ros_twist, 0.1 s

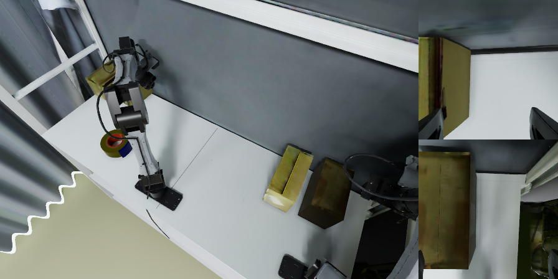R 244 -346 269, 46 0 -89, 0 -100 0, 98. L 358 608 183, 46 21 -86, -4 -97 -25, 68. Camera -173 -26 851, 49 28 -83, 49 -87 0

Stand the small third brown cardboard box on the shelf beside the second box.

right_twist: {linear: {x: 0.000, y: 0.000, z: 0.000}, angular: {x: 0.00, y: 0.00, z: 0.00}}
right_gripper: {position: 0.098}
left_twist: {linear: {x: 0.049, y: 0.214, z: -0.034}, angular: {x: 0.12, y: 0.00, z: 0.02}}
left_gripper: {position: 0.069}
